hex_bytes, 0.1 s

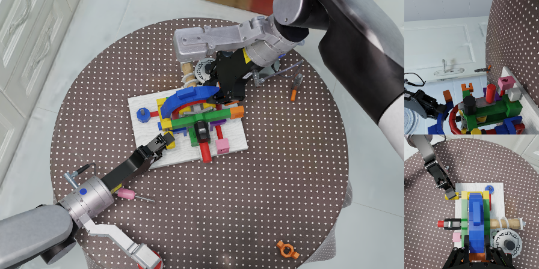R 19 888 379, -51 85 -12, -21 1 98, 22. L -65 953 307, 75 13 65, -16 99 -2, 16. Camera 1075, 0 95 32, 100 0 0

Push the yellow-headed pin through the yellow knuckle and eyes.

800800800800800800FFF7EC80080A800800800FFF
